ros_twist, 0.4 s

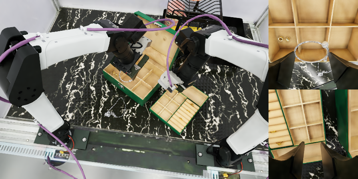R 232 -117 77, -28 33 -90, 70 72 5, 33. L 271 86 94, 30 -19 -94, -55 -84 0, 69. Camera -121 8 679, 47 6 -88, 12 -99 0

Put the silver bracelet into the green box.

right_twist: {linear: {x: -0.003, y: 0.000, z: 0.000}, angular: {x: 0.00, y: 0.00, z: 0.00}}
right_gripper: {position: 0.032}
left_twist: {linear: {x: 0.000, y: 0.001, z: -0.001}, angular: {x: 0.01, y: 0.00, z: 0.00}}
left_gripper: {position: 0.028}
